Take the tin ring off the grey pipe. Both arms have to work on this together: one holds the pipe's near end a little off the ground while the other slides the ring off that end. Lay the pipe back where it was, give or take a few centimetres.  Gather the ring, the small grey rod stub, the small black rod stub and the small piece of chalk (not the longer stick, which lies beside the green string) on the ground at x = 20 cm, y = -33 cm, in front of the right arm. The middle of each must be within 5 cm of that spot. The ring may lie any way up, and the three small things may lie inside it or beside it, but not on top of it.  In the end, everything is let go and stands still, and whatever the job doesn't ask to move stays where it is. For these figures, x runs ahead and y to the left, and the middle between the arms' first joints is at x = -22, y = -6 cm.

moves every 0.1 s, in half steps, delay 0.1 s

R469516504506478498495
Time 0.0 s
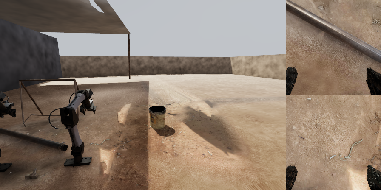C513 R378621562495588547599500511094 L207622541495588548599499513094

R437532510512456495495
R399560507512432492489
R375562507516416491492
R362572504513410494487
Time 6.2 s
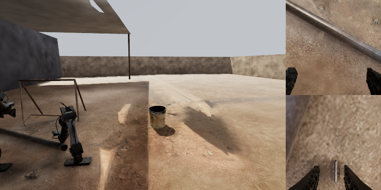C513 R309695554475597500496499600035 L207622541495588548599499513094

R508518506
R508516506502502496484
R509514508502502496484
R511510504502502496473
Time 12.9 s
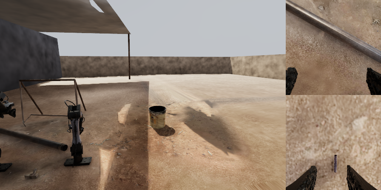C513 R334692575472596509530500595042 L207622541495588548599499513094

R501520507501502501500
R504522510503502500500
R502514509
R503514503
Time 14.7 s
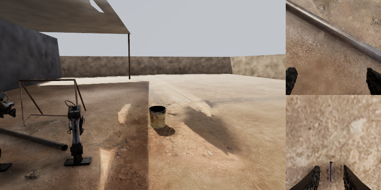C513 R333695577470595512530498595029 L207622541495588548599499513094

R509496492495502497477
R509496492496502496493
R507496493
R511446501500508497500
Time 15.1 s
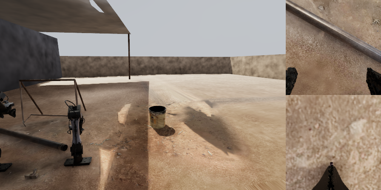C513 R333695577470595511530498595003 L207622541495588548599499513094

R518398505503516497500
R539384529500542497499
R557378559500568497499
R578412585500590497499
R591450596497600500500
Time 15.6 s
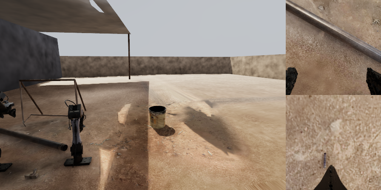C513 R335686581472595514542500591000 L207622541495588548599499513094

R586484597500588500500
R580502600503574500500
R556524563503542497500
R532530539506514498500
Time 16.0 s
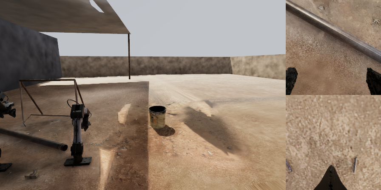C513 R349686595480595522578502562000 L207622541495588548599499513094

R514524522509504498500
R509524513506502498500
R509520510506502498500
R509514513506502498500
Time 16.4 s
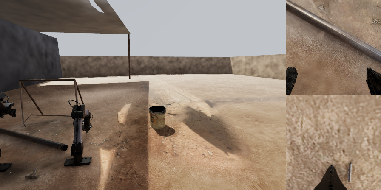C513 R351692597481596522580502559000 L207622541495588548599499513094

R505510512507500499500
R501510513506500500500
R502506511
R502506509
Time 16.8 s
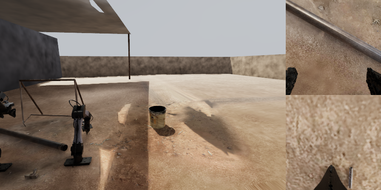C513 R351694598480595523580502559000 L207622541495588548599499513094

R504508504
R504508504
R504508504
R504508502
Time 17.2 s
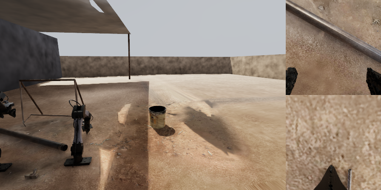C513 R350694598480595524580501559000 L207622541495588548599499513094

R504508502
R504508502
R504508502
R504508502
R504508502
R504508502
R504508502
R501446492501500499500
R495386483503500500500
R467386439500470500518
R441388403501440501518
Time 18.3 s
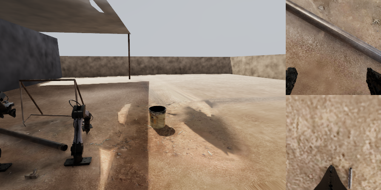C513 R350694598480595523580502559000 L207622541495588548599499513094

R420402386504420502532
R410430371504412502520
R422462409508436503515
R435478448517462507506
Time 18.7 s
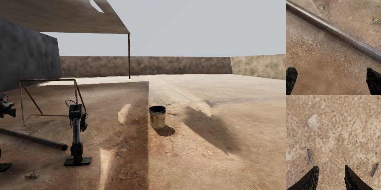C513 R340685584475595516555501583038 L207622541495588548599499513094

R460502479511484506500
R476520497508494506500
R484512509508498506500
R487512506505498506500
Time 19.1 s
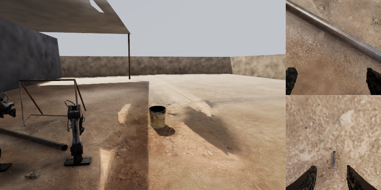C513 R335691577474596512546502589042 L207622541495588548599499513094

R488508505504498504500
R487502506505498506500
R493508507505500503500
R498518504503502500500
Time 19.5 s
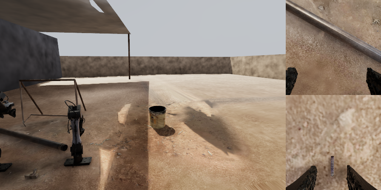C513 R335695577473596513546501589042 L207622541495588548599499513094

R499516499
R499516496
R502516493
R502516490
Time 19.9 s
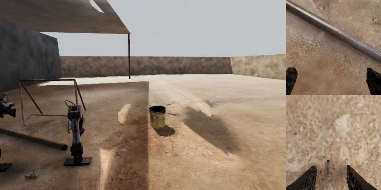C513 R334695579472595516546498589042 L207622541495588548599499513094

R504516489495502497500
R502516487495502497500
R502516487495502497500
R502516487495502497500
R502516487495502497500
R504516489495502497500
R502516487495502497500
R502516487495502497500
R502516487495502497500
R502514487495502497480
R502510487495502497480
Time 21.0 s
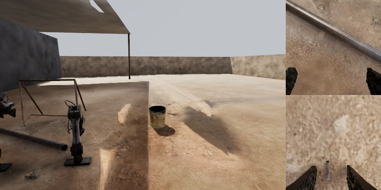C513 R334695579472594517546498589038 L207622541495588548599499513094

R504510486493502495467
R503508482493502495477
R505508482492502494493
R509508484493502493500
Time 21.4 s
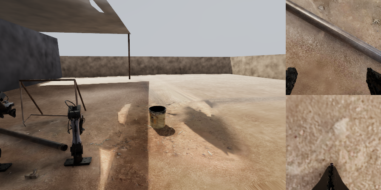C513 R333694580470594517546498589003 L207622541495588548599499513094

R509508484493502493500
R509508484493502493500
R509508484493502493499
R509508484493502493499
R509508484493502493499
R509508484493502493499
R509508484493502493499
R509508484493502493499
R509508484493502493499
R509508484493502493499
R509508484493502493499
R509508484493502493499
R509508484493502493499
R509508484493502493499
R509508484493502493499
R509508484493502493499
R509508484493502493499
R509508484493502493499
R512454492497506497499
R514400501501510499499
R538390522496532496499
R557384543493552495499
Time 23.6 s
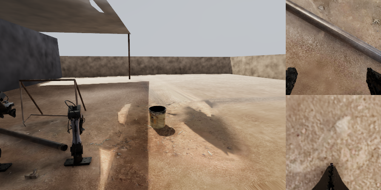C513 R334693579471595515547501588003 L207622541495588548599499513094

R586408573495574494499
R604444584492588494499
R590480586499568496499
R569502583506546498499
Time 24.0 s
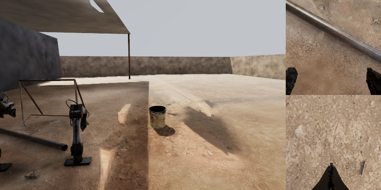C513 R345683593477595523573501569003 L207622541495588548599499513094

R540518548506522498499
R518522527506508498499
R507510517509504498499
R507510507506504498499
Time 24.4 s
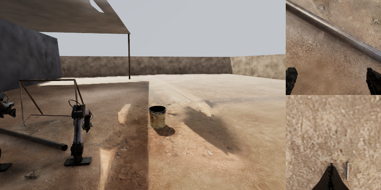C513 R351691598481596522580502559003 L207622541495588548599499513094

R507506507506504498499
R505502512506502498499
R501500510507502499499
R498506510506500500499
